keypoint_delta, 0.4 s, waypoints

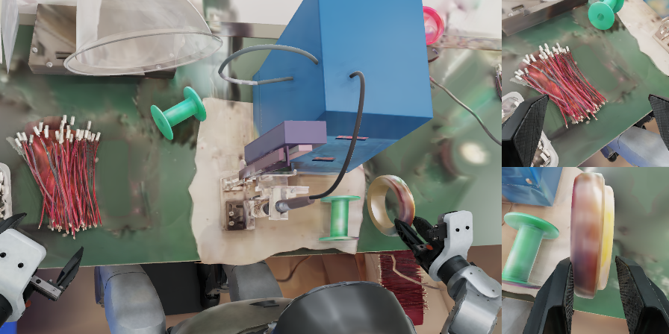R 512 751 35, -20 71 67, 98 10 19, 29. L -47 680 9, 45 62 65, 85 -8 -52, 77. Camera 852, 29 94 15, 95 -30 0

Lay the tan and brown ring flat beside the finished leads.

R490501491503491504445486499 L510503507506500479528504488
